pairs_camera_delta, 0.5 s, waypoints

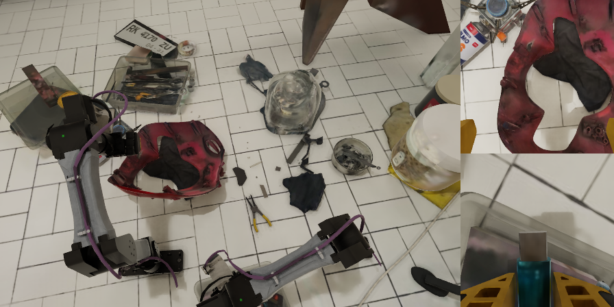R -11 385 809, -20 27 94, 76 -56 32, 23. L -327 -20 797, -3 4 100, 100 -9 3, 93. Camera 984, -2 -50 -87

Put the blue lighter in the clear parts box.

R: position x=-11 y=+40 z=-14 rotation rx=+2.0 ry=+1.9 rz=+2.0 grip=-6 | L: position x=+0 y=+0 z=+0
